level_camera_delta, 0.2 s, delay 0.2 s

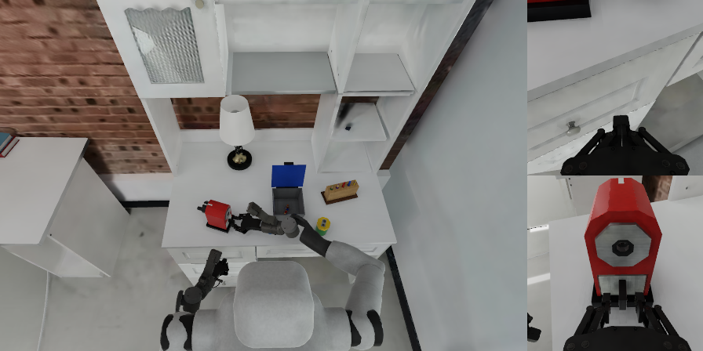R -116 1150 551, -90 34 28, 30 0 95, 29. L -158 1253 415, 33 57 75, 91 0 -41, 0. Camera 1195, 1 82 57, 100 -1 0

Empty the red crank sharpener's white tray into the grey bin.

R488506505500500500471 L500500500500500500500
